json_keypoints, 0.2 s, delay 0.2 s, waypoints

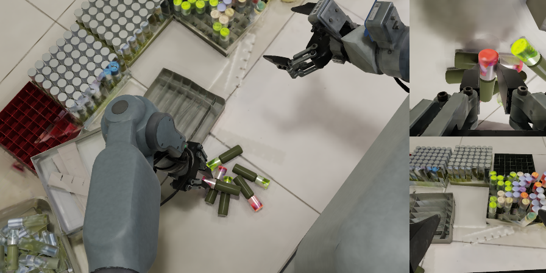R 293 -220 232, 80 10 -59, 14 -99 1, 101. L 248 30 34, -38 -15 -91, 38 -92 -1, 17. Camera 131 192 1108, 16 -21 -96, -79 -62 0
{"right": {"points": [196.6, -231.7, 302.5, 284.8, -159.4, 231.2, 301.2, -279.7, 232.9]}, "left": {"points": [294.0, 47.8, 143.2, 255.3, 12.6, 33.6, 241.3, 46.7, 33.9]}}

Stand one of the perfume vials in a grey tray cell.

{"left": {"points": [297.4, 44.1, 181.7, 256.0, 16.6, 72.0, 248.4, 35.1, 72.0]}}
